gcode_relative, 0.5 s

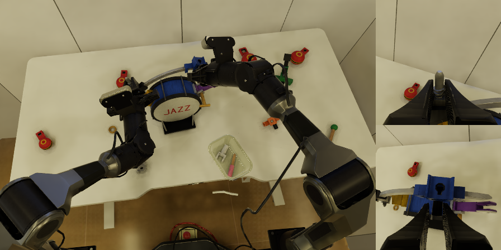R 440 -77 245, 55 45 -70, 29 -89 -35, 17. L 436 115 227, 98 12 -16, 16 -95 28, 14. Camera -7 -15 868, 43 -3 -90, -7 -100 -1

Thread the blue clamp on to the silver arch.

T1 G91 G1 X-2.4 Y11.9 Z1.9 A-0.8 B0.3 C2.4 S16.2
T2 G91 G1 X0.0 Y0.0 Z0.0 A0.0 B0.0 C0.0 S0.0
